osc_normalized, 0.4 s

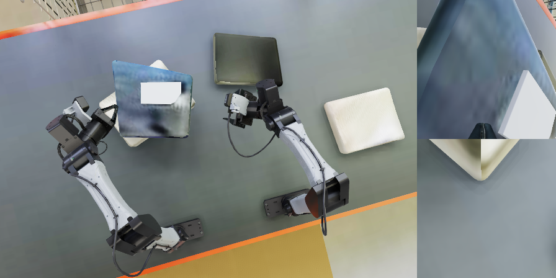R 419 -64 129, 30 63 -72, 91 -42 1, 79. L 497 312 196, 61 -55 -58, 22 -58 78, 0. Camera 338 123 1106, -1 -9 -100, -24 -97 9

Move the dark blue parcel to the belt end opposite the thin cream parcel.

[0.086, 0.217, 0.002, 0.036, -0.036, 0.057, -0.61, 0.147, 0.273, -0.171, -0.123, 0.076, 0.100, 1.00]
